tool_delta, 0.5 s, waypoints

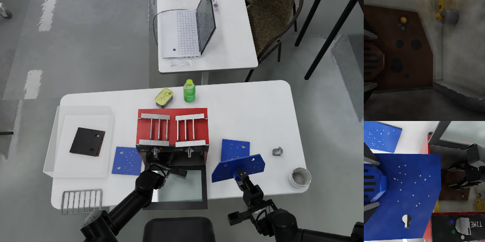R 201 1141 332, -39 25 88, -6 -97 25, 50. L -59 1231 542, 40 0 92, 0 100 0, 59. Camera 1329, -2 89 45, 100 2 0

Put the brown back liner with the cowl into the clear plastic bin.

R500500500500500500457 L499500503500500500448
